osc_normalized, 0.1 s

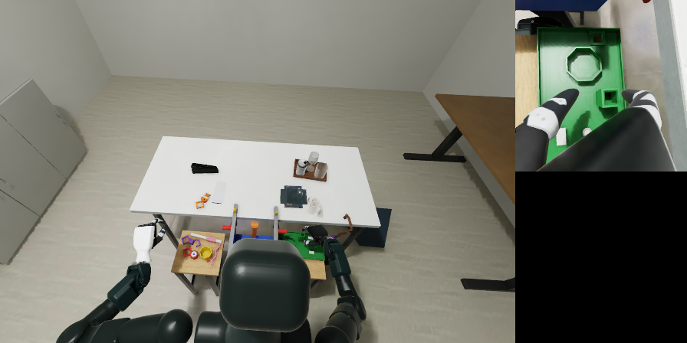R 491 -220 -41, 14 50 -85, 99 -5 14, 44, tips 10 64 189, 25 126 188, 7 87 132, -14 98 127, -34 112 121. L 376 422 198, 85 -45 -27, 51 57 65, 4, tips 12 108 177, 2 125 192, 15 94 146, 37 102 140, 57 114 132. Camera -41 1 1134, 62 4 -78, 10 -99 2

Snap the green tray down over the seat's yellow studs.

[0.021, 0.000, -0.034, -0.009, -0.014, 0.004, 0.15, 0.000, 0.000, 0.000, 0.000, 0.000, 0.000, 0.000, 0.000, 0.000, 0.000, 0.000, 0.000, 0.000, 0.000, 0.000, 0.000, 0.000, 0.000, 0.000, 0.000, 0.000, 0.94, 0.000, 0.000, 0.000, 0.000, 0.000, 0.000, 0.000, 0.000, 0.000, 0.000, 0.000, 0.000, 0.000, 0.000, 0.000]
